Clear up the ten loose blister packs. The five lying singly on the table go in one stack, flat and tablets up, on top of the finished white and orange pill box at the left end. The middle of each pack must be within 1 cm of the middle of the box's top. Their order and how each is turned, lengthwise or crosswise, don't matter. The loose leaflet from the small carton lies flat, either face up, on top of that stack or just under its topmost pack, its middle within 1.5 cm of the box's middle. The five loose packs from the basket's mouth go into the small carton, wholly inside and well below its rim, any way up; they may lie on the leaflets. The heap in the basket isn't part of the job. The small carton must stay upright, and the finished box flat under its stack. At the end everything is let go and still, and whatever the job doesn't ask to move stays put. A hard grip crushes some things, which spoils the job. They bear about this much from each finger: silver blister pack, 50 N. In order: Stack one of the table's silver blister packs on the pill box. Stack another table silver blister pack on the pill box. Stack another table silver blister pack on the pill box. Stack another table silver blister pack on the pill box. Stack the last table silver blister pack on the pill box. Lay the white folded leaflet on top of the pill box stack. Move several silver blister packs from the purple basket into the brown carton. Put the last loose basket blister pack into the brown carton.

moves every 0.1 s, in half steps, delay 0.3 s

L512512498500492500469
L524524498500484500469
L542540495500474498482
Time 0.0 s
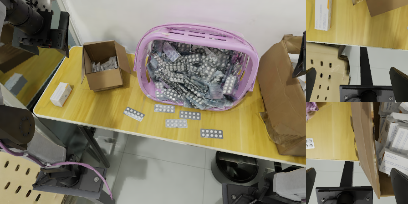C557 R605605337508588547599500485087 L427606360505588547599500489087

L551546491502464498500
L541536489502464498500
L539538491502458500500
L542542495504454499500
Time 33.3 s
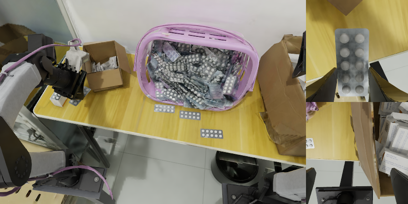C557 R605605337507588547599500485087 L431651354527586543588496453036

L440482542509480503500
L442486544509482503500
L434490552509478503500
L434492552507478503500
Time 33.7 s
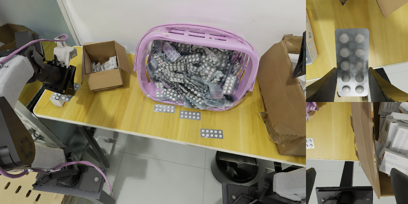C557 R605605337507588547599500485087 L421653360522586546593495464036

L440502540505482503500
L441506538507484503500
L452498528507486503500
L457502523505490503500
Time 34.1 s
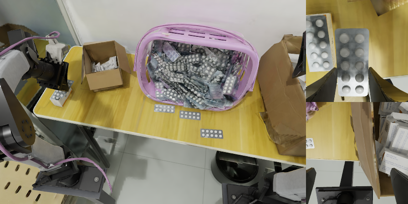C557 R605605337507588547599500485087 L414655365518586547595496471036

L461502523507494503500
L459506523507494503500
L464506518507496503500
L472504515507498503500
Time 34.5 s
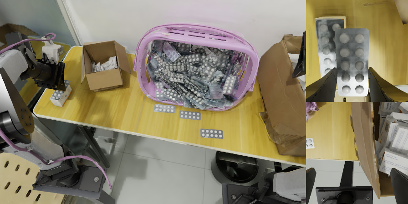C557 R605605337507588547599500485087 L408660369516586548597496476036

L478504512
L483504507
L486506502
L486510502
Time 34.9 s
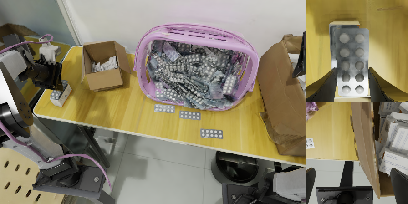C557 R605605337507588547599500485087 L404662371515585550597497476036

L488514500
L488516498
L489510496
L489504498
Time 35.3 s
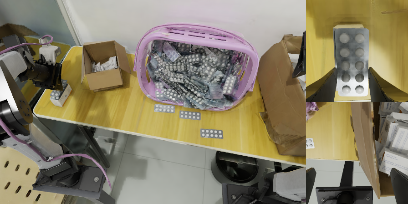C557 R605605337507588547599500485087 L404664372515585551597498476036

L489500498
L490498500
L490498500
L490498500
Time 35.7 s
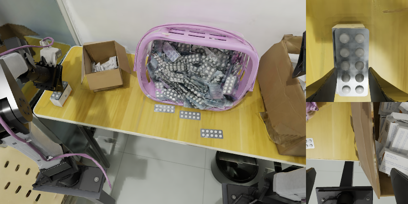C557 R605605337507588547599500485087 L403665372515585550597498476036

L490498500
L490498500
L490498500
L492498499
L496498501
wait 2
L498498500500500500521
L498498500500500500521
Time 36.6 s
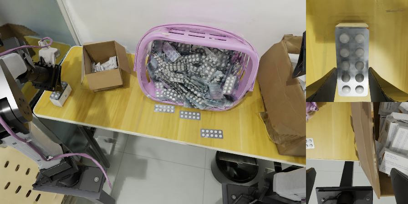C557 R605605337507588547599500485087 L402665371514585551597498477036

L498498500500500500514
hold
hold
hold
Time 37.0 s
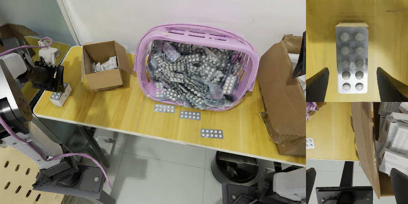C557 R605605337507588547599500485087 L402665371514585551597498477057

L505462507505500503500
L511426516509500505500
L524404512511500506500
L534390509515500508500
L555418489509504507500
L567450475505508503500
